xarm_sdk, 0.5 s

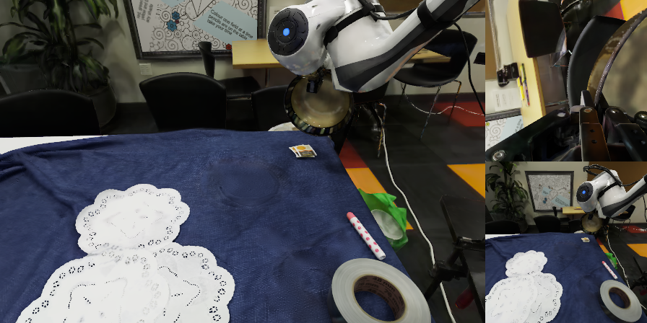R 534 -413 268, -14 -90 -41, 6 40 -91, 7. Camera 502 354 479, 27 -78 -56, -95 -32 -2
arm.set_servo_cartesian([534.2, -413.3, 267.7, -114.0, -0.4, 171.0])
arm.set_gripper_position(67)

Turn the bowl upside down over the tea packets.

arm.set_servo_cartesian([552.9, -421.2, 238.8, -85.2, -0.1, 174.2])
arm.set_gripper_position(0)
